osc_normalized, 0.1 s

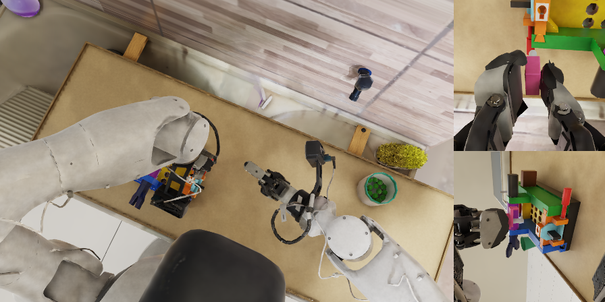R 345 3 177, 28 88 -39, 5 -42 -91, 120. L 307 129 175, -3 -8 -100, 3 100 -8, 12. Camera 189 1 1060, 19 8 -98, 40 -91 0

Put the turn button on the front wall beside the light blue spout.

[0.000, 0.000, 0.000, 0.000, 0.000, 0.000, -0.99, -0.024, 0.003, -0.026, 0.018, -0.015, -0.001, 1.00]
